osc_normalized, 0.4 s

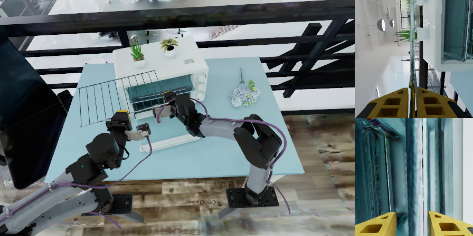R 414 44 206, 82 53 -22, 24 3 97, 24. L 241 174 347, 99 -12 -4, -4 1 -100, 4. Camera -140 -4 893, 54 0 -84, -4 -100 -2

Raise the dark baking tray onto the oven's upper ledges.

[0.277, 0.063, -0.038, 0.000, 0.000, 0.000, 1.00, 0.000, 0.000, 0.000, 0.000, 0.000, 0.000, 1.00]
